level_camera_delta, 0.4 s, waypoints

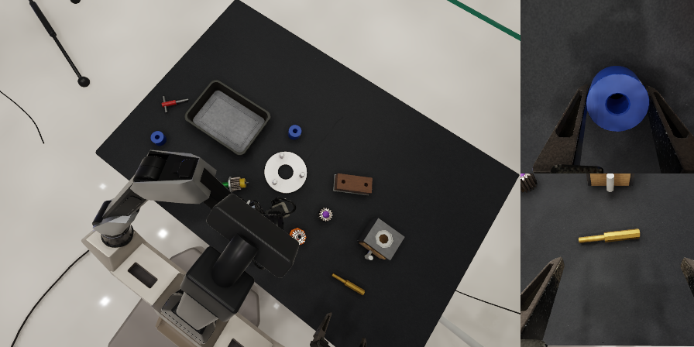R 212 724 -236, 53 48 70, 80 0 -60, 97. L 13 834 36, 32 94 14, 40 0 -92, 43. Camera 855, 0 98 22, 100 0 0

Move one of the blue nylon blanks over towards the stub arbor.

L499503499500501502457
